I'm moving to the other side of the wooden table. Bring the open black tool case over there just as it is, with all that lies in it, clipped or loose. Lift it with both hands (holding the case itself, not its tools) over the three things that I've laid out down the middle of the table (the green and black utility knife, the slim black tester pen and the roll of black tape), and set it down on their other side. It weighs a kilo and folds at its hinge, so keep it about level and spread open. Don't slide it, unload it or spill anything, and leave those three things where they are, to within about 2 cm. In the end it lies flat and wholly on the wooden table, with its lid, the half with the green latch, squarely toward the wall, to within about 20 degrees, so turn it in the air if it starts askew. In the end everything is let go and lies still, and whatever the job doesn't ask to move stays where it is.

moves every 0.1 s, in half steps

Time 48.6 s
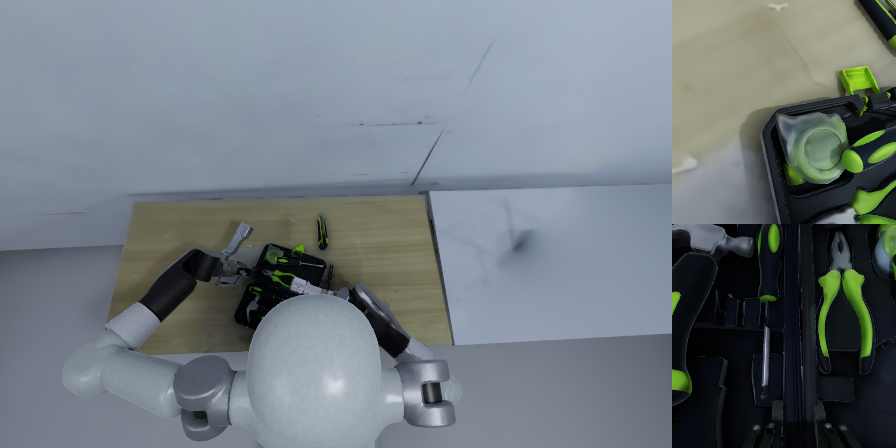C566 R476792309438576519529499596024e576756247 L432794336536591523585479452009e372705258

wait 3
R500488500 L498486502
R500474500 L500472502
R504450504 L501448506
R507434507 L505432509
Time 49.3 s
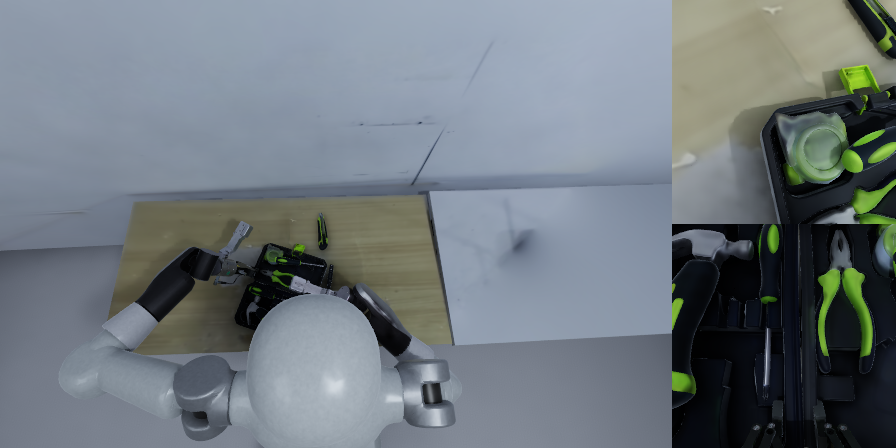C566 R477786308439577518529501596024e578755249 L432788335535591521585478452009e371703258

R539430516504496502490 L535428513504496500492
R570434522502492502490 L563432514504492500492
R584456528504494498490 L575452515504494498492
R578474527504494498490e553472497 L569470514504494498492
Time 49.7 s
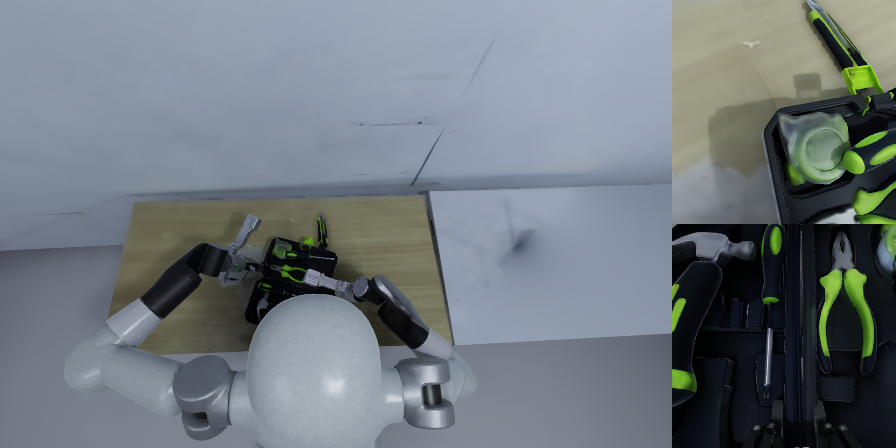C566 R490776311437576515524501597024e588750253 L444778336534591523587479456009e372704261

R574484523502494498490e547472488 L567482510502494500492
R553490517 L547486508
R553494517502498500490 L549490508504496498492e513502529
R565498516502494500490 L558496505502494498492e519506538
